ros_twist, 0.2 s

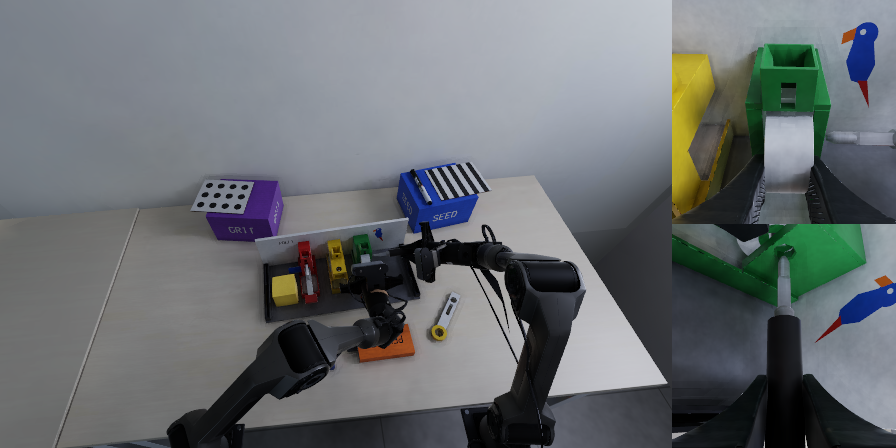R 444 -183 65, 48 68 -55, 71 7 70, 20. L 401 -67 64, 93 9 -36, 9 -100 0, 24. Camera -77 17 874, 62 -1 -79, -6 -100 -3

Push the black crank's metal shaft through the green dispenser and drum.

right_twist: {linear: {x: -0.004, y: 0.002, z: -0.004}, angular: {x: 0.03, y: 0.03, z: 0.01}}
right_gripper: {position: 0.000}
left_twist: {linear: {x: 0.002, y: 0.001, z: -0.002}, angular: {x: 0.00, y: 0.00, z: 0.00}}
left_gripper: {position: 0.000}
